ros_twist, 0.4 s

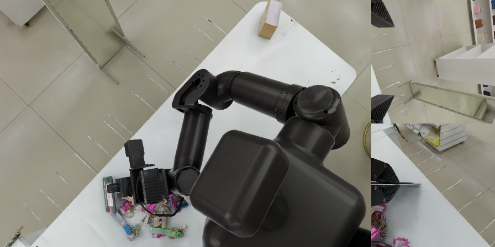R 323 213 56, 43 43 -79, -56 -56 -61, 3. L 374 438 252, 75 -31 -58, -39 -92 -1, 103. Camera 161 29 1007, 10 -13 -99, -81 -59 0

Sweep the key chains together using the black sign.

right_twist: {linear: {x: -0.020, y: -0.006, z: 0.028}, angular: {x: -0.12, y: 0.12, z: 0.01}}
right_gripper: {position: 0.000}
left_twist: {linear: {x: 0.000, y: 0.000, z: 0.000}, angular: {x: 0.00, y: 0.00, z: 0.00}}
left_gripper: {position: 0.103}
